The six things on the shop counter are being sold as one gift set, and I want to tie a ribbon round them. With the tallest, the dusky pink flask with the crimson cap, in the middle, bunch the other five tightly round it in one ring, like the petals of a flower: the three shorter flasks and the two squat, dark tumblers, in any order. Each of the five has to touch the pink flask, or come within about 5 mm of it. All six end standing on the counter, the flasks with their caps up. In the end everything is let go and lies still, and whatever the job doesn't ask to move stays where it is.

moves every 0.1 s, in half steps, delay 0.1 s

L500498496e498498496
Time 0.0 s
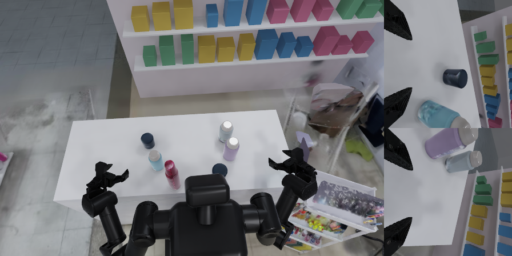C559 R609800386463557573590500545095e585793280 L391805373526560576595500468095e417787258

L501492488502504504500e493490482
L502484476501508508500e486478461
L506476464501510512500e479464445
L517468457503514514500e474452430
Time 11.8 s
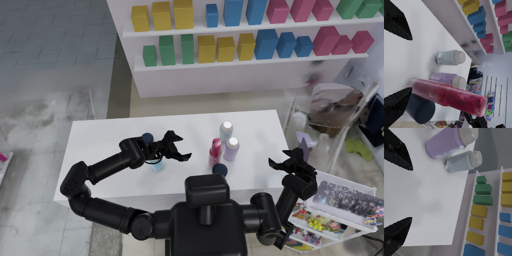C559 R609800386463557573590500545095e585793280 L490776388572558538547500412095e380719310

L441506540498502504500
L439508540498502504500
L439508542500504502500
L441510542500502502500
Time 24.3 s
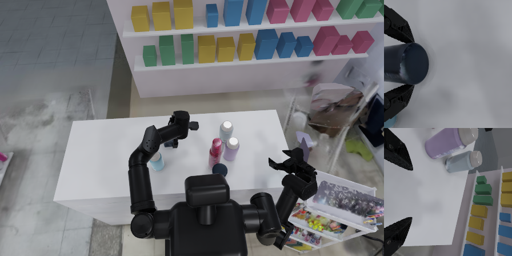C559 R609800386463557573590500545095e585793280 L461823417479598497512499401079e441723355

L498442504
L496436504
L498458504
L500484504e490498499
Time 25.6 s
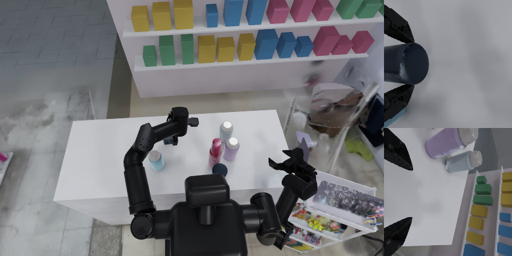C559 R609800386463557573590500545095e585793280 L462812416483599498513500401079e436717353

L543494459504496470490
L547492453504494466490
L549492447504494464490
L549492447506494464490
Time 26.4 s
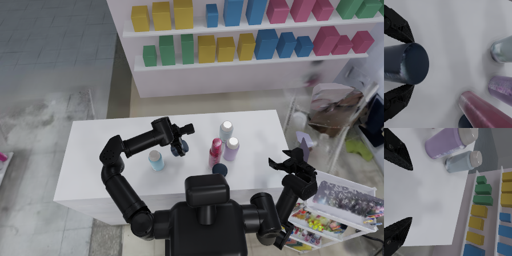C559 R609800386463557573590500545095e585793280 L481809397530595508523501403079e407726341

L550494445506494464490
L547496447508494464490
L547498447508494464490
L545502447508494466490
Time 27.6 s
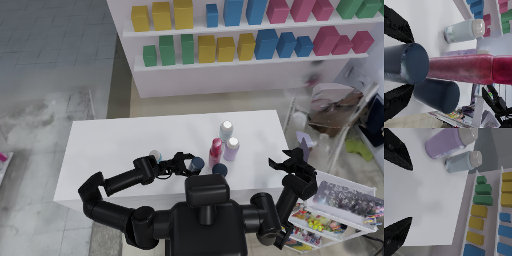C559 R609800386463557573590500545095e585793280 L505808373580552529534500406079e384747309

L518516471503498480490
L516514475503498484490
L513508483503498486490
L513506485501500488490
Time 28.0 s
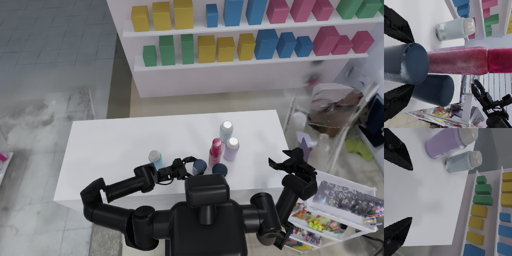C559 R609800386463557573590500545095e585793280 L509807370587537533536501407079e384751305

L511506489503500490490
L509504491503500492490
L509504491501500492490
L511502491503500490490
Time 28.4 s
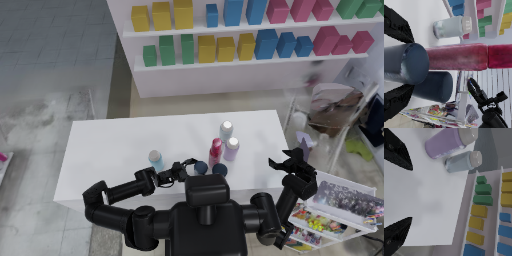C559 R609800386463557573590500545095e585793280 L511808368589530534536500407079e385754304

L511504489503500490490
L509504491500500494490
L504502496
L504498498
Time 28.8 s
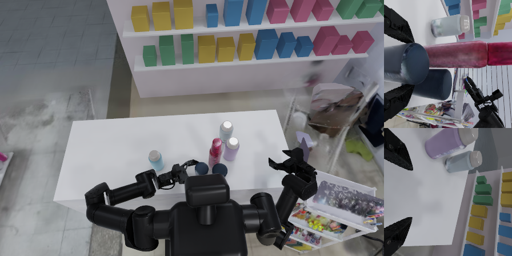C559 R609800386463557573590500545095e585793280 L512809366590525535536500407079e386756304

L504498498
L504498496
L502498496
L502498498
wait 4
L508506504500500496490
L513510509
L513514509500500498490
L510510507502500498490
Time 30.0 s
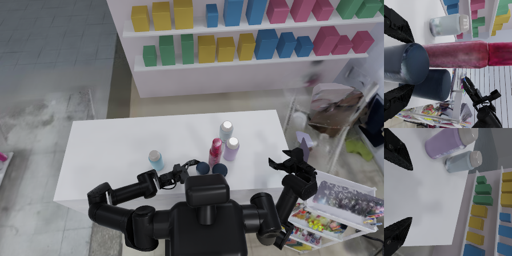C559 R609800386463557573590500545095e585793280 L514809367591523535536499407079e388758305

L506512506
L504512506500498498490
L504510504
L502512502
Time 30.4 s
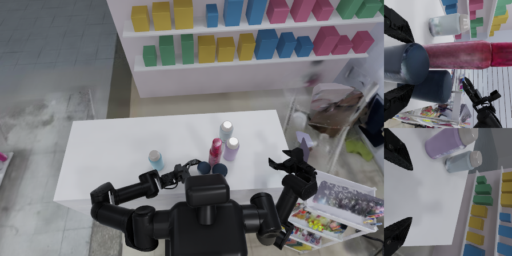C559 R609800386463557573590500545095e585793280 L516811368591521535536500407079e389761306

L502512504
L502508504
L498508502
L496508502
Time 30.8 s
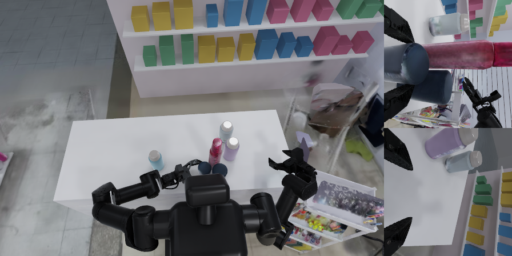C559 R609800386463557573590500545095e585793280 L517812369591520535536500407079e390762306

L496508502
L496508502
L496508502
L498508502
L498508502
L496506502
L496506500
L496506500
L496506500
L496506500
L496506500
L496506500
L496506500
L498506500
L496506500500500500514
L496506500500500500512
L498504500500500502510
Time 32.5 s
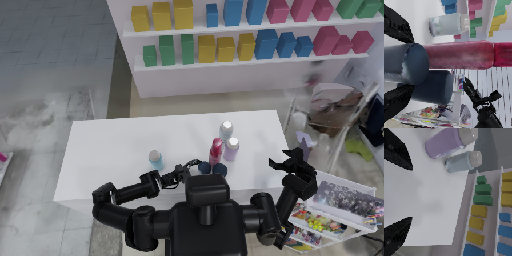C559 R609800386463557573590500545095e585793280 L516813369591521535536500407083e390762306

L508486499502502498505
L506486500
L504490500
L502494500
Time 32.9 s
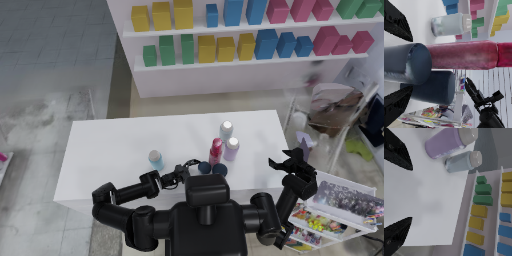C559 R609800386463557573590500545095e585793280 L516813369591521535536500407091e390762306

L502496500
L482476493
L463454486
L443436486498498502500
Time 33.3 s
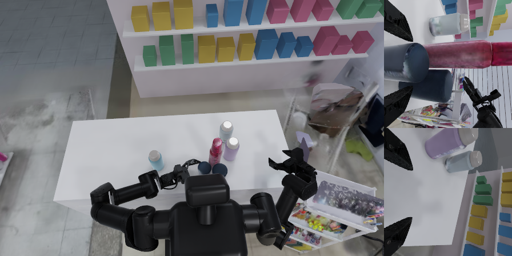C559 R609800386463557573590500545094e585793280 L514810367591521535536500407091e388759304

L437424486498500504500
L434414496497502510500
L433412506497502514500
L425416513499502512500
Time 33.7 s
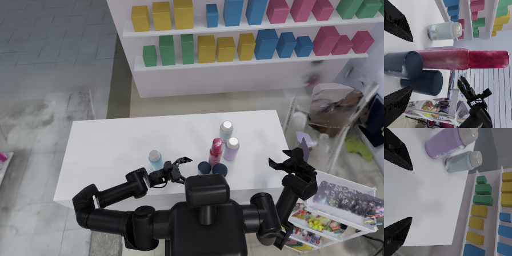C559 R609800386463557573590500545094e585793280 L501795365591526533535498406091e379744296

L417428517499504512500
L419450519499504512500
L426462521501504510500
L431472520499504510500
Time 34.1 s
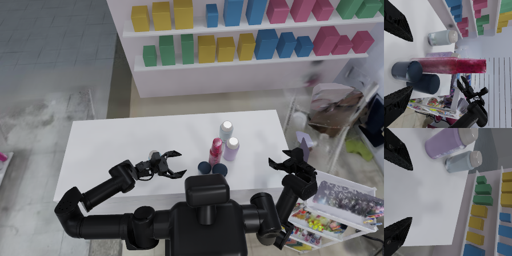C559 R609800386463557573590500545094e585793280 L488783367590533529531499405091e374731288

L426480521497504510500
L426484523499504510500
L424488523499502510500
L424494521499502508500
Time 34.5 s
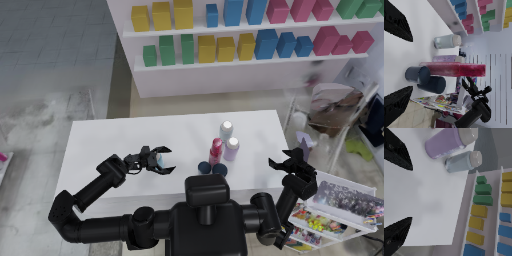C559 R609800386463557573590500545094e585793280 L472779370588540524526499403091e374726283

L424500523499504508500
L424504523497504508500
L426506523499504508500
L428510522499504508500
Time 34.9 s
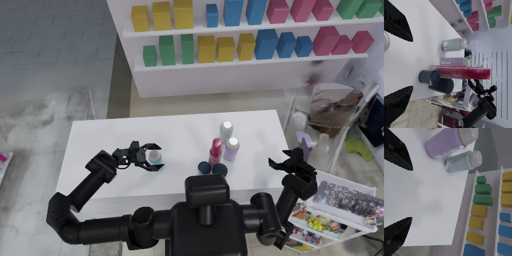C559 R609800386463557573590500545094e585793280 L459779373587545520522499403091e374724282

L435510520499504508500
L457506515
L465504512500500504500
L465506508498502504500
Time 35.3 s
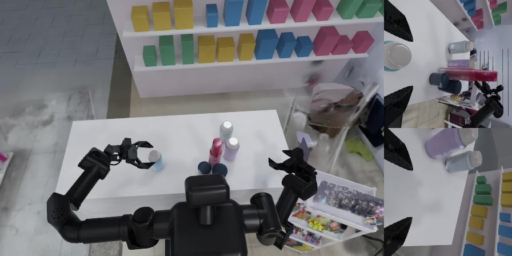C559 R609800386463557573590500545094e585793280 L447780376585549517519500402091e374725284

L467506510
L473506508500502502500
L478506507
L484504507500500502500
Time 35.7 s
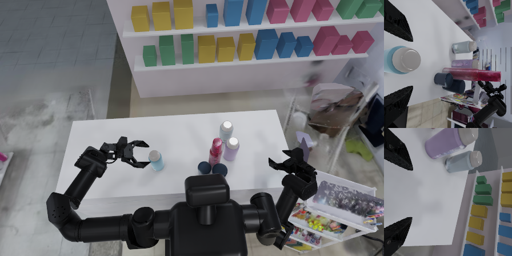C559 R609800386463557573590500545094e585793280 L441782377585551515517500402091e374726285

L486504503
L488504501500502502500
L488504503
L490504503
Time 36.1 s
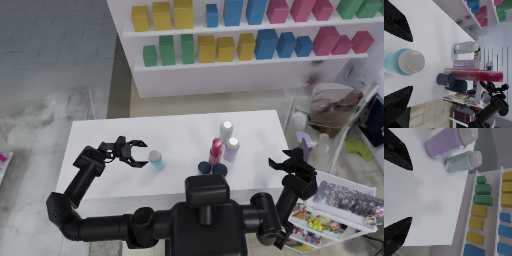C559 R609800386463557573590500545094e585793280 L438782378584553514516500401091e374726286

L490504503
L492504501
L496504500
hold
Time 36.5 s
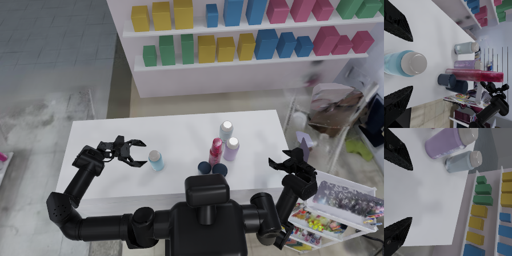C559 R609800386463557573590500545094e585793280 L436782378584553514516500401091e374727287

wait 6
L514514505500502502500
L528530508
L532532504
L528530500
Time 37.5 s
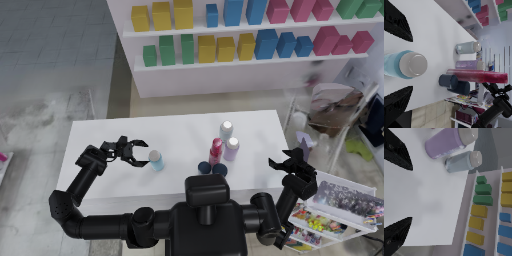C559 R609800386463557573590500545094e585793280 L439787380583554514516500401091e374728288

L518516501
L514512499
L514514503
L512510499498500500460
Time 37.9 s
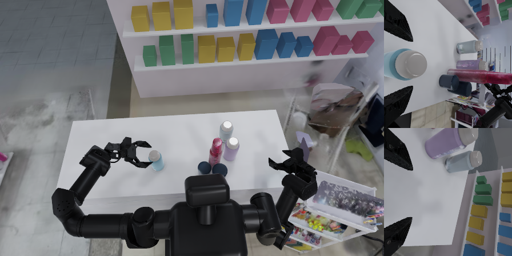C559 R609800386463557573590500545094e585793280 L442790380583554513516500401091e375729290

L506502498498500500460
L502498500500500500460
L502496502502500500460
L502496500502500500460
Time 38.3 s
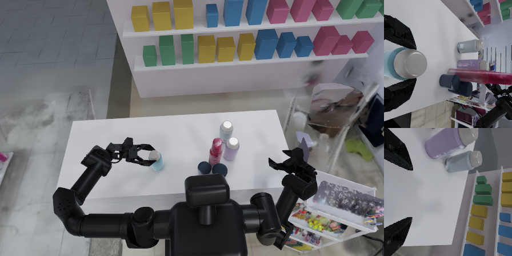C559 R609800386463557573590500545094e585793280 L443792380583554513516499401063e375730291

L502496500500500500460
L500498500500500500460
L500476502
L500454502
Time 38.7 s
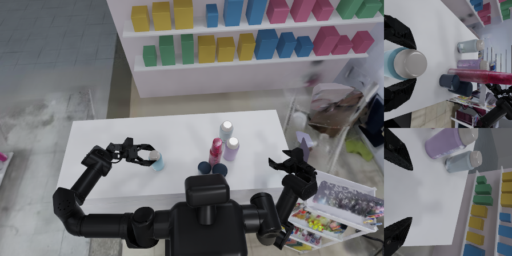C559 R609800386463557573590500545094e585793280 L443791380583554513516499401063e375729290

L500462504
L500484502
hold
hold
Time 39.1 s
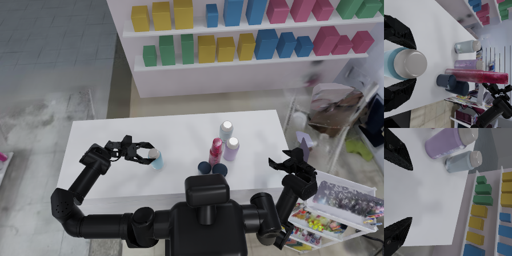C559 R609800386463557573590500545094e585793280 L443786380583554513516500401063e374728290

hold
L528494504500502498490
L556488510500504498490
L573484513500508498490
L573484515502508500490
L565486514502506500490
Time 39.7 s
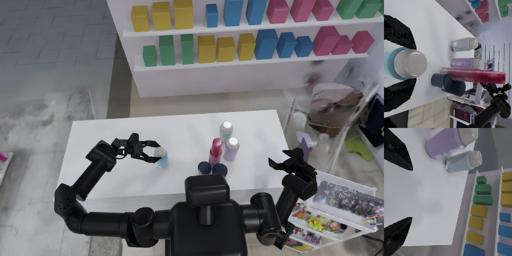C559 R609800386463557573590500545094e585793280 L452785381584554511513499401063e375729293

L565488512502506498490
L569488514502506498490
L567490510500506500490
L567490510500508500490
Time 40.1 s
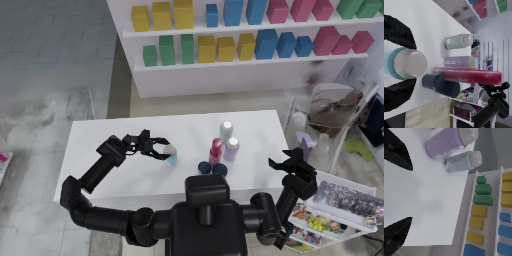C559 R609800386463557573590500545094e585793280 L465783384584553508510499400063e377732301

L571494513502508498490
L567496514502506498490
L565502512500506500490
L569504512500506500490
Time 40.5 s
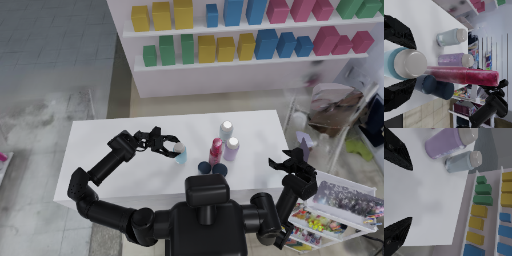C559 R609800386463557573590500545094e585793280 L480782386585553504504499400063e382735311

L567504510500506500490
L566510508500506500490
L568514508502506498490
L564516506500506500490
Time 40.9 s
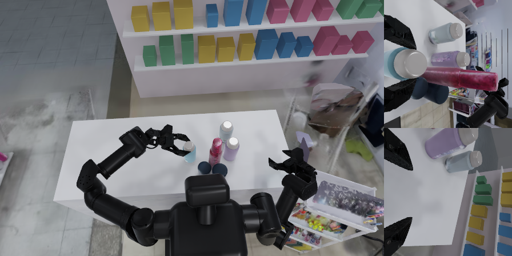C559 R609800386463557573590500545094e585793280 L494784388585553500500500400063e388737320

L560518506500506500490
L554518505
L542516503500504500490
L534514502
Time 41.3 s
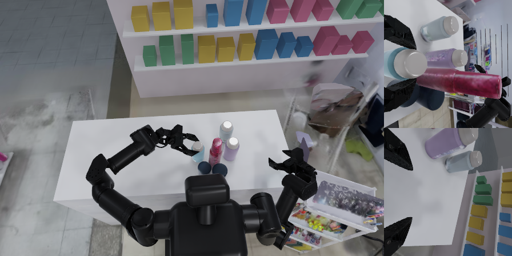C559 R609800386463557573590500545094e585793280 L506787389585552497497500400063e394740328

L528512504
L524510502500502500490
L514508501
L510508497
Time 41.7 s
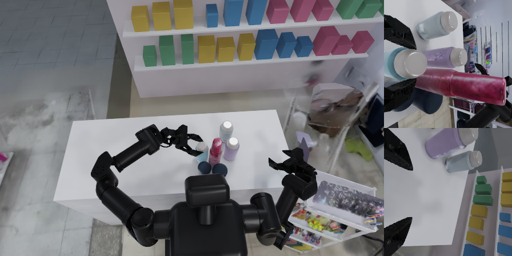C559 R609800386463557573590500545094e585793280 L511789390585553496495499400063e397742331

L510508495
L510508493
L510506493
L508508495
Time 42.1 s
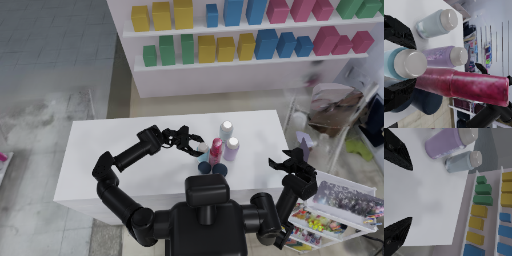C559 R609800386463557573590500545094e585793280 L512790389585553496495499400063e398742331

L508508495
L506508496
L506508496
L504506498
